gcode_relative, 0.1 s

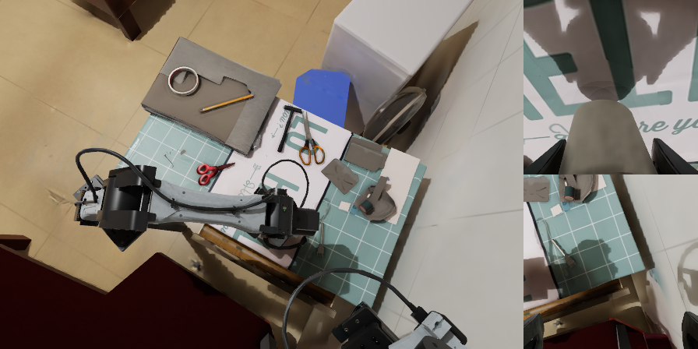R 276 -257 319, 45 -1 -89, -1 -100 1, 88. L 278 44 51, 1 30 -95, -99 -12 -4, 52. Camera 236 -34 815, 16 16 -97, 71 -70 0

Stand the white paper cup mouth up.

T1 G91 G1 X0.0 Y0.0 Z0.0 A0.0 B0.0 C0.0 S86.9
T2 G91 G1 X-0.4 Y0.1 Z0.4 A0.0 B0.0 C0.0 S50.6
